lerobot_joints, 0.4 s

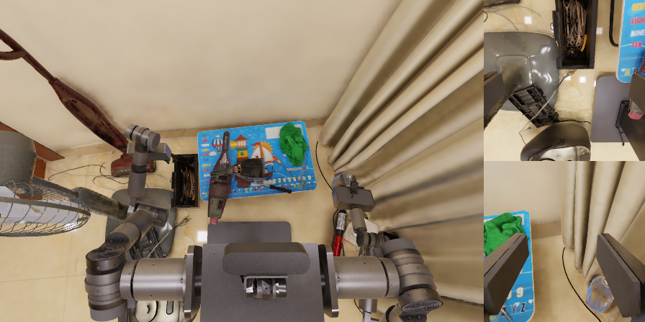R joints 64 -83 -73 -120 21 33 -7, 374 -423 250, 89 -9 -44, -12 -99 -3, 43. L joints -115 -88 106 -109 -13 133 -22, 451 409 269, -2 -1 -100, -1 -100 1, 80. Camera 56 42 1448, 32 0 -95, -1 -100 0
{"right_j1.pos": 63.9, "right_j2.pos": -83.4, "right_j3.pos": -73.5, "right_j4.pos": -120.4, "right_j5.pos": 21.1, "right_j6.pos": 33.2, "right_j7.pos": -7.1, "right_grip.pos": 54, "left_j1.pos": -115.2, "left_j2.pos": -87.7, "left_j3.pos": 105.9, "left_j4.pos": -109.0, "left_j5.pos": -13.3, "left_j6.pos": 133.2, "left_j7.pos": -22.3, "left_grip.pos": 100}

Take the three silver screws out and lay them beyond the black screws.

{"right_j1.pos": 74.3, "right_j2.pos": -115.3, "right_j3.pos": -73.3, "right_j4.pos": -122.5, "right_j5.pos": -9.0, "right_j6.pos": 52.3, "right_j7.pos": 10.4, "right_grip.pos": 50, "left_j1.pos": -115.2, "left_j2.pos": -87.7, "left_j3.pos": 105.9, "left_j4.pos": -108.9, "left_j5.pos": -13.3, "left_j6.pos": 133.2, "left_j7.pos": -22.3, "left_grip.pos": 100}
